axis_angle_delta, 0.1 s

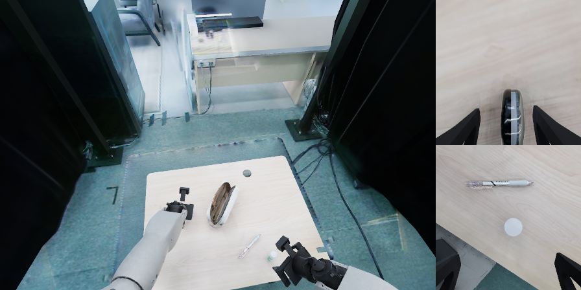R 320 -184 154, 36 32 -88, 66 -75 0, 89. L 555 213 31, 40 -5 -92, -13 -99 0, 50. Base. Camera 159 61 1036, 62 0 -78, 0 -100 1

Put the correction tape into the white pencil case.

right position: 0.0 0.0 0.0; rotation: 1.00 -0.06 0.01 0.1; gripper: 8.9
left position: 0.0 -0.1 0.0; gripper: 4.5
base: 0.0 0.0 0.0
